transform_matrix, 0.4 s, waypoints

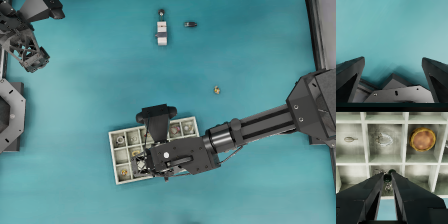R -129 -6 30, 0 -4 -100, 17 -99 3, 7. L 139 314 109, -1 1 -100, -81 -59 0, 63. Camera -152 -8 794, 20 0 -98, -2 -100 0
right matrix: 0.986 0.168 -0.002 -0.129 0.168 -0.985 -0.035 -0.006 -0.008 0.034 -0.999 0.030; gripper: 0.007
left matrix: 0.586 -0.810 -0.009 0.139 -0.810 -0.586 0.008 0.314 -0.012 0.003 -1.000 0.109; gripper: 0.063

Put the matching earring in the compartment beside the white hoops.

right matrix: 0.986 0.165 -0.005 -0.123 0.165 -0.986 -0.027 -0.003 -0.009 0.026 -1.000 0.033; gripper: 0.000
left matrix: 0.586 -0.810 -0.013 0.139 -0.810 -0.586 0.011 0.314 -0.016 0.004 -1.000 0.109
